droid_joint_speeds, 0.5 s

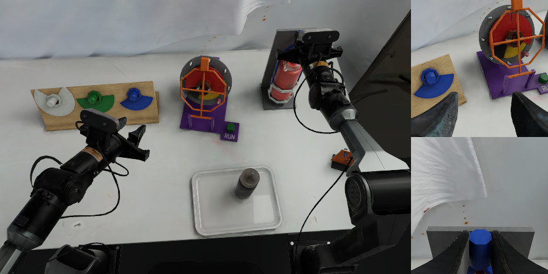R joints 5 102 -73 7 -13 -7, 551 -276 297, 98 3 -19, 3 -100 0, 18. L joints -22 59 -43 -12 20 12, 298 166 278, 78 -36 -51, -42 -91 0, 46. Camera -5 -8 871, 42 0 -91, -2 -100 -1

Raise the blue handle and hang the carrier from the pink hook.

[0.00, -0.01, 0.00, 0.02, 0.01, -0.02, 0.98, 0.00, 0.00, 0.00, 0.00, 0.00, 0.00, 0.54]
